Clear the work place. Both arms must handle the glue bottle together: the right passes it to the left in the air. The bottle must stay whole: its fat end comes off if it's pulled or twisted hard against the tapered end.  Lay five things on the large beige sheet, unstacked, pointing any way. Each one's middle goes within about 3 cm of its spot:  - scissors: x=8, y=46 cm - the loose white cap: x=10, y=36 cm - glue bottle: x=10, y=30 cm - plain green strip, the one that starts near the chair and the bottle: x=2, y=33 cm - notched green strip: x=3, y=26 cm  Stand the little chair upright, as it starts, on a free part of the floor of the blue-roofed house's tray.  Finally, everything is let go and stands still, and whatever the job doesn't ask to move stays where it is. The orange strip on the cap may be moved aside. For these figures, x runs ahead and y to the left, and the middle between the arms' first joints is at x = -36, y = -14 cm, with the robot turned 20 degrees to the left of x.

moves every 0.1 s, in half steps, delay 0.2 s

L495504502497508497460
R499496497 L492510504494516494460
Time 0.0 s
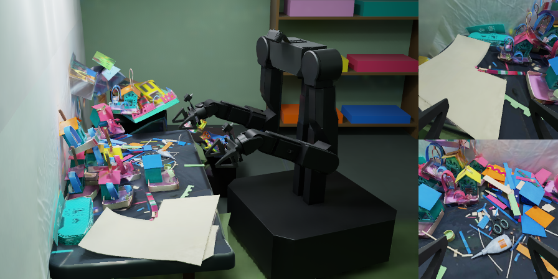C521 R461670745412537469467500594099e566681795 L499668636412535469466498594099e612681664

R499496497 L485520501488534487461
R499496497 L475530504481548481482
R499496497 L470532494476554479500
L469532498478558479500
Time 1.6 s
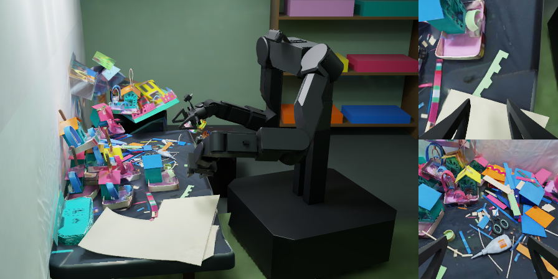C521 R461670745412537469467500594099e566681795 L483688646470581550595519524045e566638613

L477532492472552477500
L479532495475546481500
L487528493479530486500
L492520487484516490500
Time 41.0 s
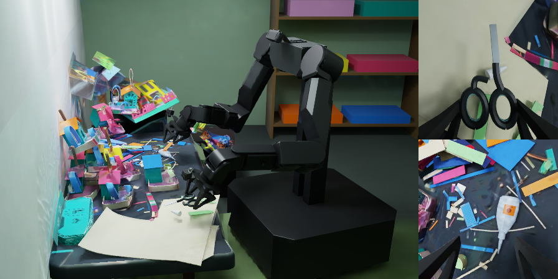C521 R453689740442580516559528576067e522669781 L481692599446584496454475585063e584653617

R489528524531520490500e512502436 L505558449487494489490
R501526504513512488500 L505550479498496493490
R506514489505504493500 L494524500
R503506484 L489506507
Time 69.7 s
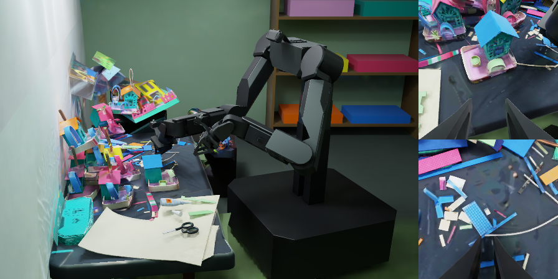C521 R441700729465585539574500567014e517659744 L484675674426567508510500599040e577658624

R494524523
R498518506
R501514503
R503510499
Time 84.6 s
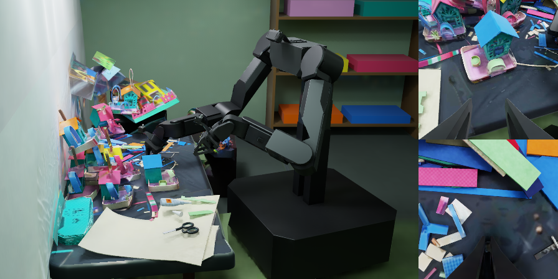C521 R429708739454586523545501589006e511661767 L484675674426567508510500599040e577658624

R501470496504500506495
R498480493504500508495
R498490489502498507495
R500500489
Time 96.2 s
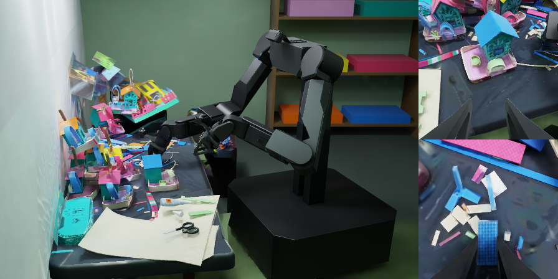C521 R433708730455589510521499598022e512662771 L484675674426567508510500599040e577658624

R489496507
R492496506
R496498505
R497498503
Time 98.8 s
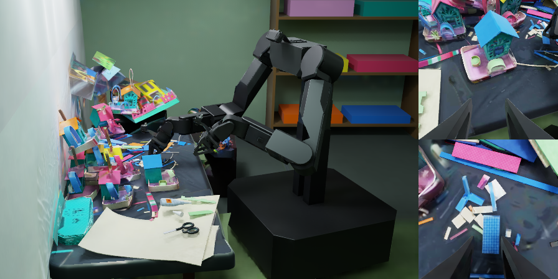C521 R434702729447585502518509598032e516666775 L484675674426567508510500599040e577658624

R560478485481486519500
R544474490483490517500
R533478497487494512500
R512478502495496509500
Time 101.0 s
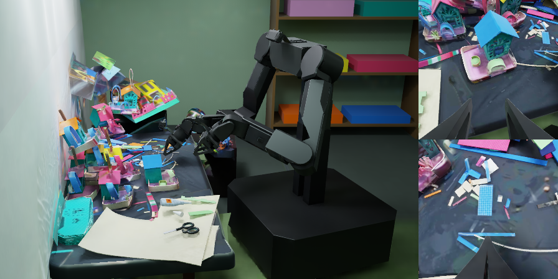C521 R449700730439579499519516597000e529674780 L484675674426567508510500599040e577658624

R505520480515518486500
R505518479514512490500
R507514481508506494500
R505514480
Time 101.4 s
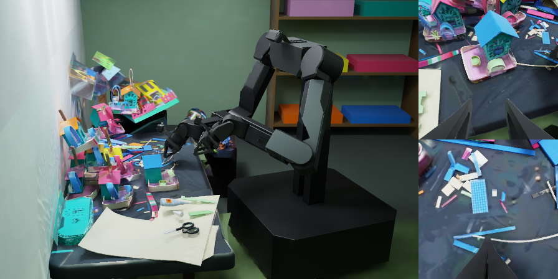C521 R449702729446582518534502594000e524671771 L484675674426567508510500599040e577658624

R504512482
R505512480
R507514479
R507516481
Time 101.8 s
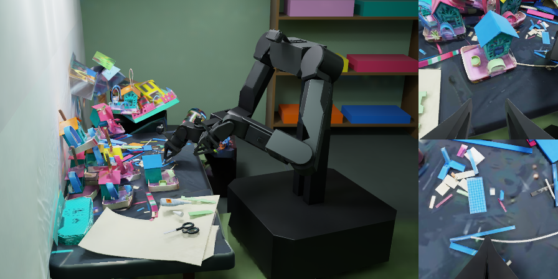C521 R449704729447582521536499593000e523670769 L484675674426567508510500599040e577658624

R509518482
R508518484
R509518480
R510518482
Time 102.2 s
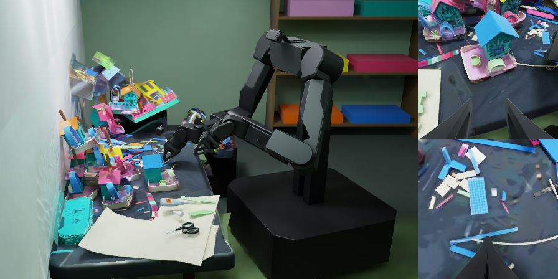C521 R448705729446582521536499593000e523670768 L484675674426567508510500599040e577658624

R512518483498498495500
R512518483
R512516485
R512514483e497498490
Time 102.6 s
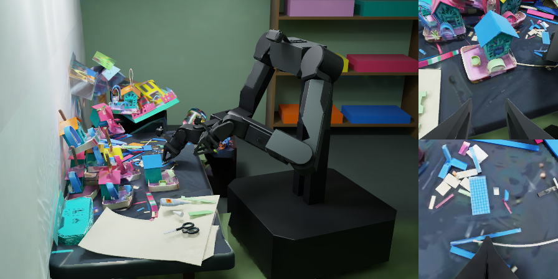C521 R448706728446582521535500594000e523670768 L484675674426567508510500599040e577658624

R510512482e497496490
R505506485
R506508489
R505508491
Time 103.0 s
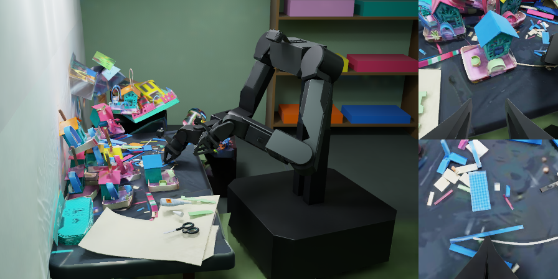C521 R449708728447582520536500593000e524670768 L484675674426567508510500599040e577658624

R505508491
R507508492
R507510492
R505508493
R502506494
R499504497
R496504501
R492506504
R490506505
R488506511
R486506514
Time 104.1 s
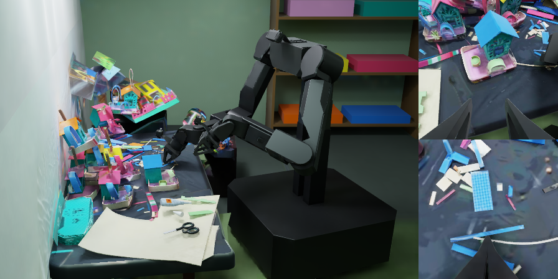C521 R448708727447583519535501594000e523670768 L484675674426567508510500599040e577658624

R484506520
R481506523
R500500500500500500500
R500500500500500500500
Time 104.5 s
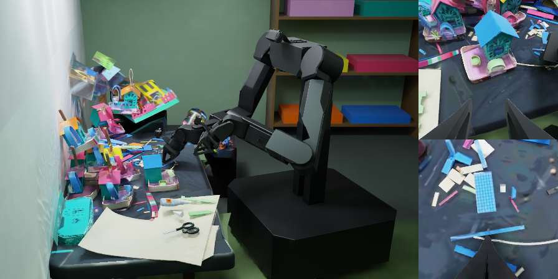C521 R448708726448583518534501594000e522670768 L484675674426567508510500599040e577658624

R505496493
R506496496
R504498495
hold
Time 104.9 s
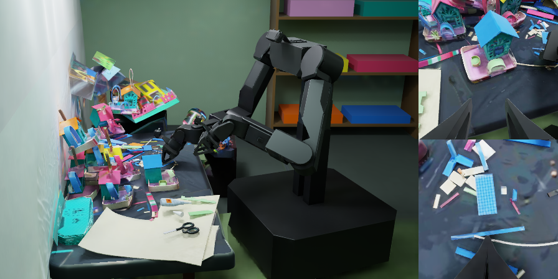C521 R447708726448583518534501594000e522669767 L484675674426567508510500599040e577658624

hold
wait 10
R501496498
R501494498497500501500
R499486497496498505500
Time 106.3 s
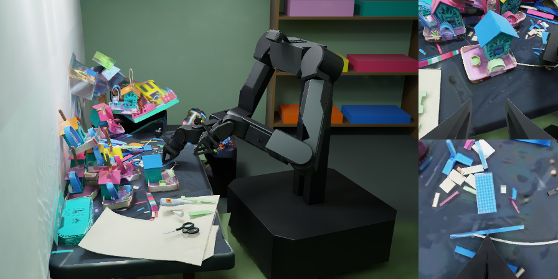C521 R448708726448583518534501594000e523670768 L484675674426567508510500599040e577658624

R498482499494500506500
R495468502490500509500
R492458504487498512500
R490454509487492512500
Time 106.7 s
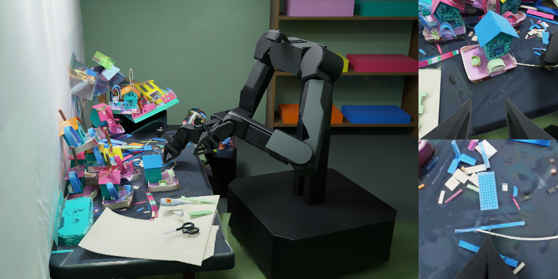C521 R449706725445582515532504595000e524671768 L484675674426567508510500599040e577658624

R488456517490486509500
R487470525501470504519e482490574
R486482523509454499519
R486488529513446498514
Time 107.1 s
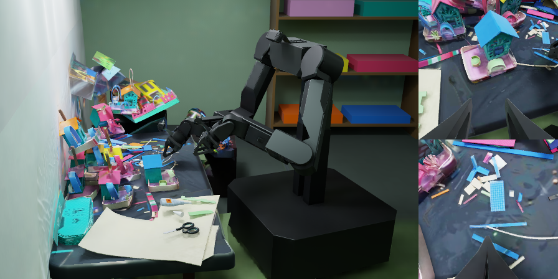C521 R449699723440580502522513597002e525671774 L484675674426567508510500599040e577658624

R486488527512446496500
R487486525514446496500
R486484523513446498500
R479478524513446498500
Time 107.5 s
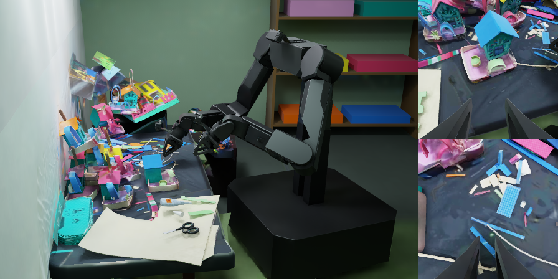C521 R449699724447584484481506598018e520667791 L484675674426567508510500599040e577658624

R477476524511446498500
R474478527513448498500
R475486529514448496500
R475496534517448495500
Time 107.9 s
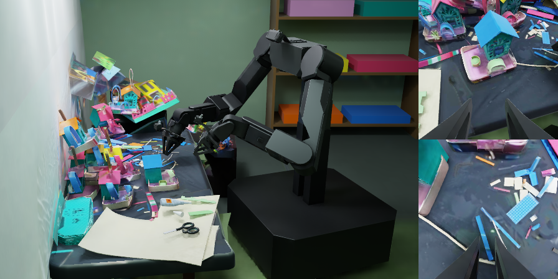C521 R450697724461587469440502580018e514659803 L484675674426567508510500599040e577658624

R470496538517450495500e457444519
R470494536515452495500e457446508
R470494532515454495500
R469506534514466496500
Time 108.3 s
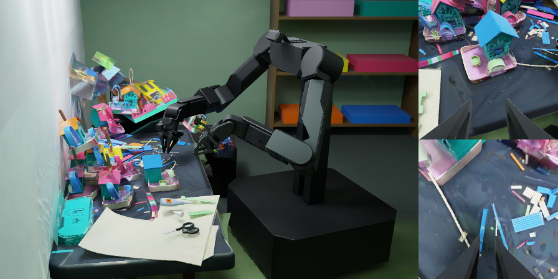C521 R451695725481591462411499545018e505648807 L484675674426567508510500599040e577658624

R467516533510480497500
R480530527508490496500
R482534521505500498500
R485518514
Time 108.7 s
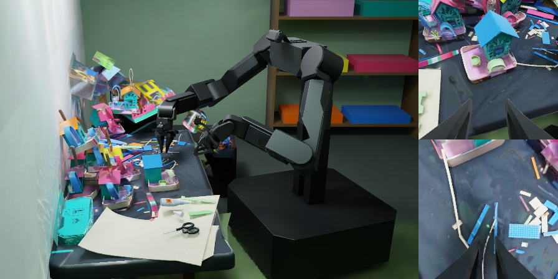C521 R449697727493593465402500519018e499641805 L484675674426567508510500599040e577658624

R490502505
R492496497
R492494497
R492494497
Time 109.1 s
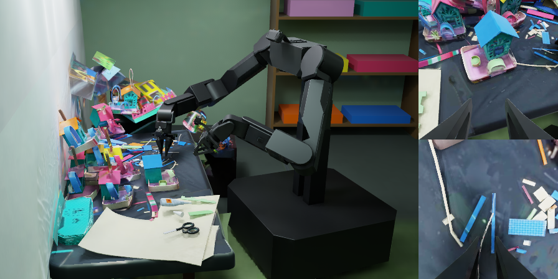C521 R448701730494594466402500519018e498641805 L484675674426567508510500599040e577658624

R492494497
R492494497
R492494499
R496496501
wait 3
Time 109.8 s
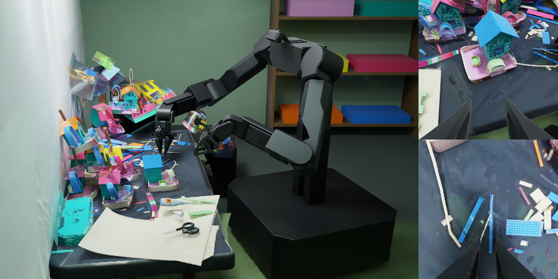C521 R447701729493594466402500519018e498640804 L484675674426567508510500599040e577658624

R497508503
R495516507
R494526511
R494530511
R498526506
R501518504
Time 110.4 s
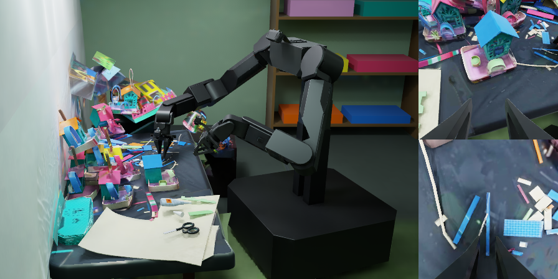C521 R446703730493594465402500519018e498641804 L484675674426567508510500599040e577658624

R502514501
R502514501
R504514501
R504512501
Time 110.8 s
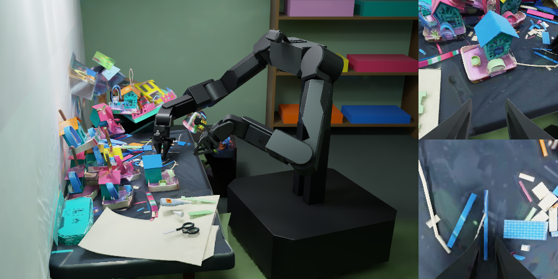C521 R445706731493594465402500520018e498641803 L484675674426567508510500599040e577658624

R503512503
R504512501
R504510501
R504508501
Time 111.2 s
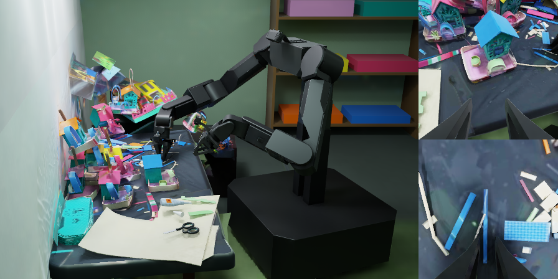C521 R445708731493594466402500520018e498641802 L484675674426567508510500599040e577658624

R504508501
R504506501
R504506501
R504504501
R504506501
R502504501
hold
R503502499500500500482
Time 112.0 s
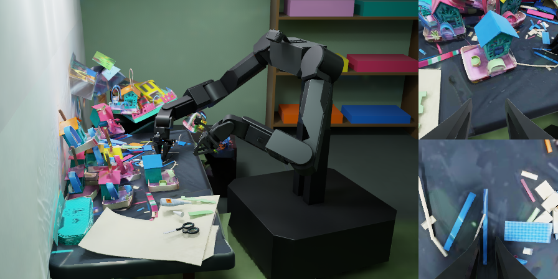C521 R445708731493594466402500520018e498641802 L484675674426567508510500599040e577658624

R502504501500500500482
R503502499500500500495
hold
hold
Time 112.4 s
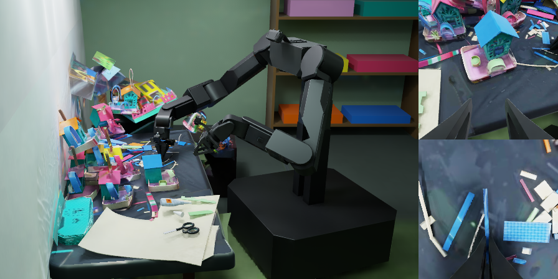C521 R445708731493594466402499520003e497641802 L484675674426567508510500599040e577658624

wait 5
R503498499
R503496499
R503492499499498502498
R502490501
R498490506499498504498
R493490508
R490490516
R486492521
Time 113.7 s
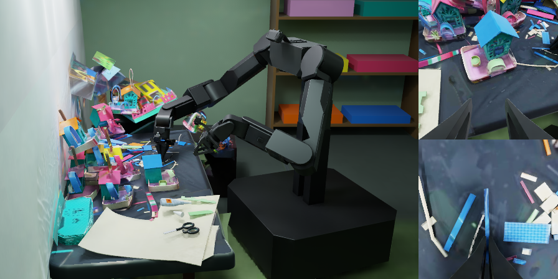C521 R445708730492594466402499519003e497641802 L484675674426567508510500599040e577658624

R482494526
R480494531
R475496534
R475496534
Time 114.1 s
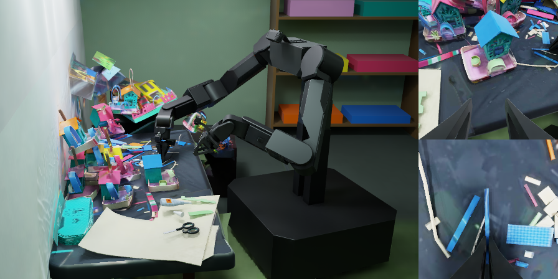C521 R446708730494593464401499517003e497641802 L484675674426567508510500599040e577658624

R479498531503506499498
R484502528503506499498
R485502524503506499498
R491504520503506499498
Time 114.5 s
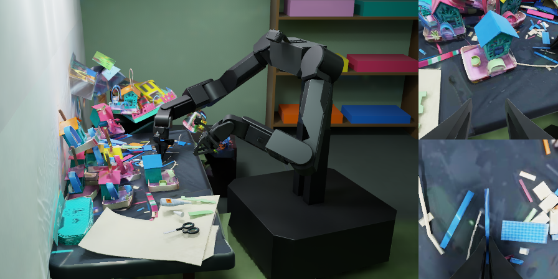C521 R444708732494593465401500517003e497640802 L484675674426567508510500599040e577658624

R491504518503506499498
R493502519
R491502518
R491502518
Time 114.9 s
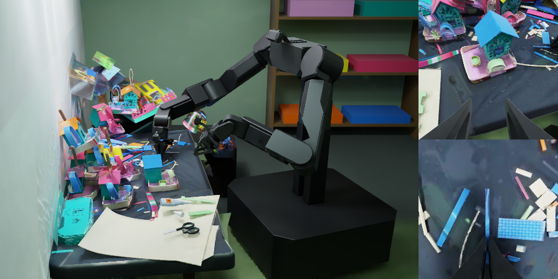C521 R443708732494593465402500518003e496640802 L484675674426567508510500599040e577658624

R491502518
R494504517
R494504517
R494502517
R492502516
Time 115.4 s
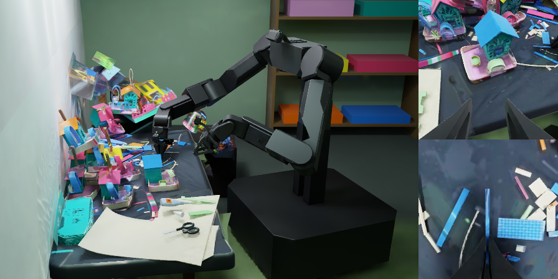C521 R443708732494593465402500518003e496640802 L484675674426567508510500599040e577658624

R493502514
R495502515
R495504515
R495502515
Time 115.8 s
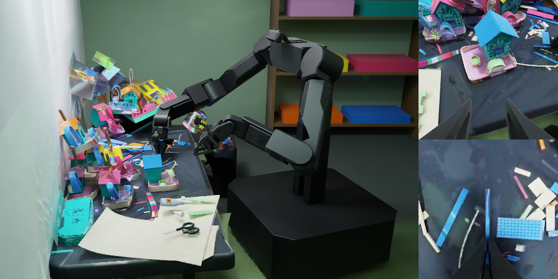C521 R443708732494593465402500518003e496640802 L484675674426567508510500599040e577658624

R493500513
R493502513
R495502515
R495502513
R495502513
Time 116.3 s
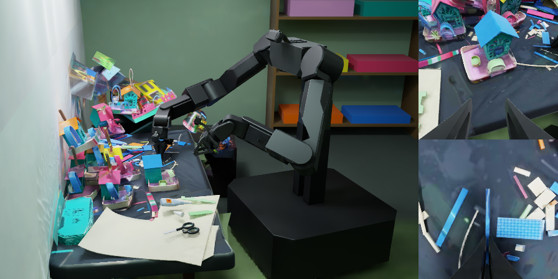C521 R443708732494593465402500518003e496640802 L484675674426567508510500599040e577658624

R495502513
R495500513
R493500513
R493496513
R495494513501500503498
R495496513501500503514
R493494513499500502512
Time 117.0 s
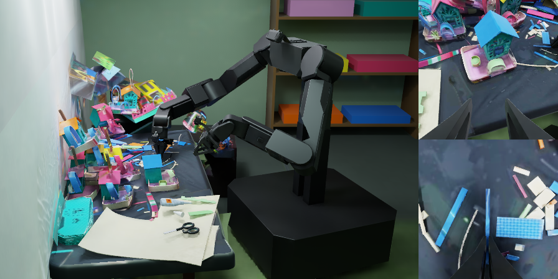C521 R443708733494594465402500519003e496640802 L484675674426567508510500599040e577658624

R493492513499500502509
R494494511
R494496511
R498496506
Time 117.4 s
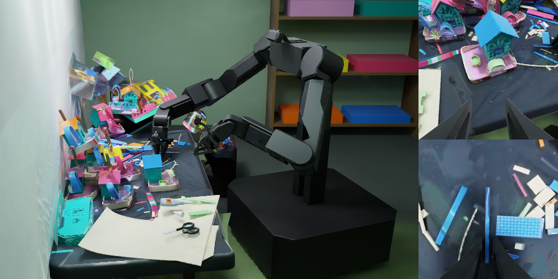C521 R443708733494594465402500519013e496640802 L484675674426567508510500599040e577658624

R500494500
R499490496499498504500
R499484496
R501480496498496506500
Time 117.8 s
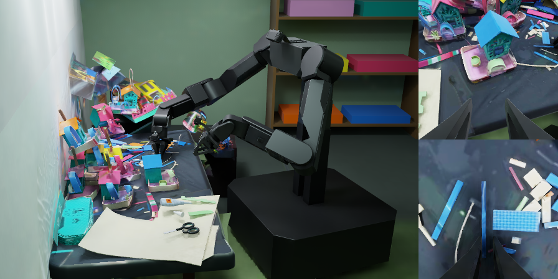C521 R442708735493594466402500519013e497639803 L484675674426567508510500599040e577658624

R501460492496494505500
R503444492496494505500
R508428501491504507500
R516420510486512510500
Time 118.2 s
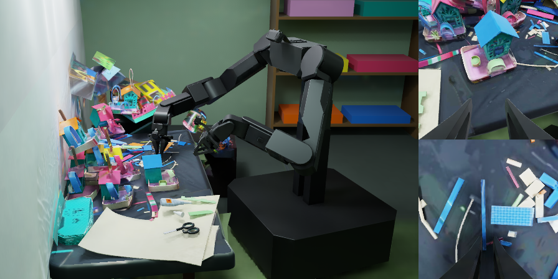C521 R442704736492594467402498518013e497638806 L484675674426567508510500599040e577658624

R535434532480526514531
R552454546476540515531
R574462554473544516518
R575454552470548519500
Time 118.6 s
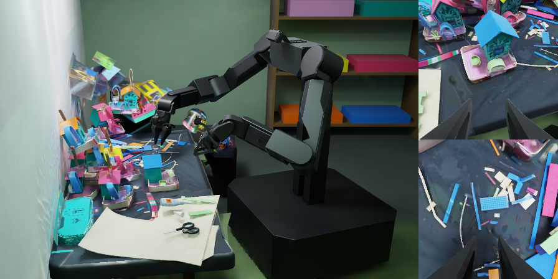C521 R443692743476590462408492538034e505639819 L484675674426567508510500599040e577658624

R574444549469548523500
R571444553469550523500e622534558
R566450547472544520500e614534538
R561454538471540517500
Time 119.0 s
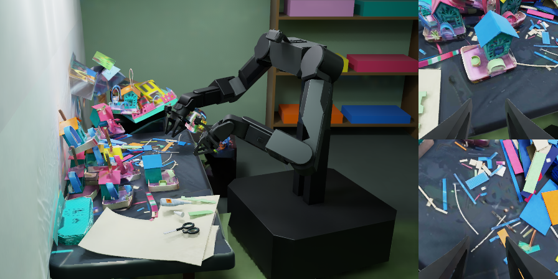C521 R454686759449577463434492575044e527645836 L484675674426567508510500599040e577658624

R545464518478526514500
R534474499485514507500
R519486488489506502500
R508486484492500504500
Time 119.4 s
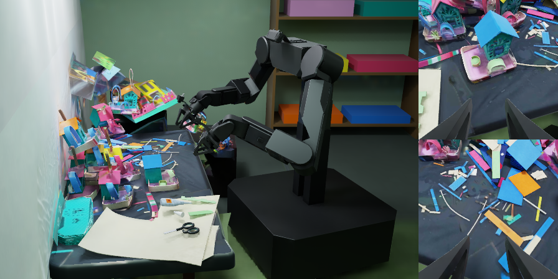C521 R462680770432567470457497590044e545649843 L484675674426567508510500599040e577658624

R507492486
R507496486
R507496486
R507496486
R506496489
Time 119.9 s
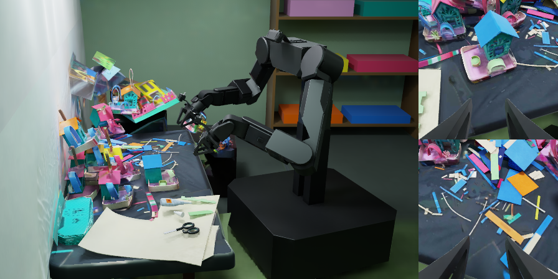C521 R463679770430565470459498591044e547650843 L484675674426567508510500599040e577658624

R504498495
hold
hold
hold
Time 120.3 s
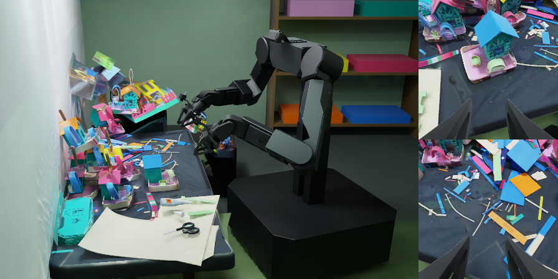C521 R464678769430565469459499591044e547651842 L484675674426567508510500599040e577658624

hold
hold
hold
hold
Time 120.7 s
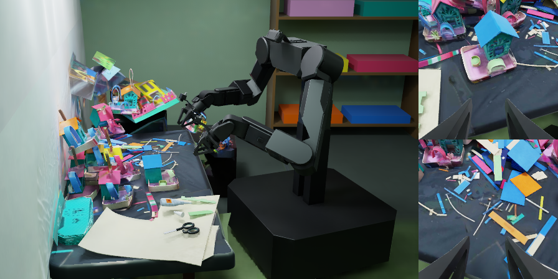C521 R464678768430565469459500591044e547651842 L484675674426567508510500599040e577658624

hold
hold
hold
hold
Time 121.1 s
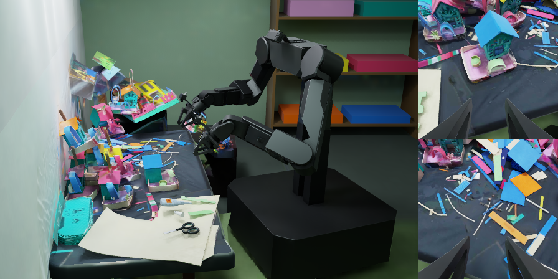C521 R464678768430565469459500591044e547651842 L484675674426567508510500599040e577658624

hold
hold
hold
hold
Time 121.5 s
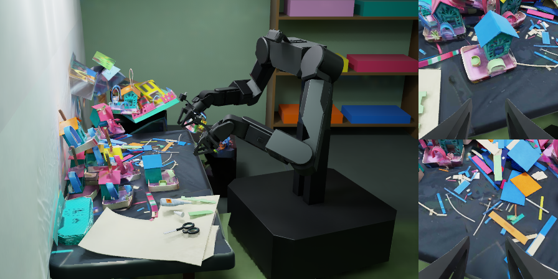C521 R464678768430565469459500591044e547651842 L484675674426567508510500599040e577658624

done
